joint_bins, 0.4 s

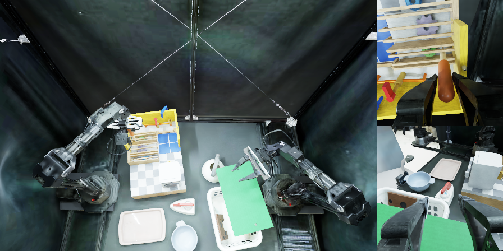R joints -59 -31 55 79 82 -113, 35 -194 268, -48 84 -24, 87 50 1, 40. L joints 55 -10 13 0 88 139, 251 296 226, -2 0 -100, -8 100 0, 20. Camera -218 11 1244, 44 0 -90, 2 -100 0

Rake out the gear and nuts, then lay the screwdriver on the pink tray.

128 128 128 128 128 128 168 127 129 128 128 127 127 0
